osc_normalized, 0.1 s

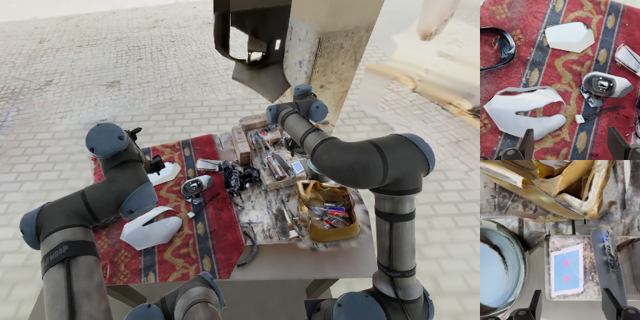R 678 -284 150, -26 -6 -96, -23 97 0, 60. L 394 310 380, 37 9 -92, 49 -86 12, 73. Camera -73 33 1000, 65 -3 -76, -5 -100 0

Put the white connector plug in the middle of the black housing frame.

[0.002, 0.001, 0.018, 0.000, 0.005, 0.000, -1.00, 0.031, -0.042, -0.155, -0.051, 0.028, 0.207, -0.05]
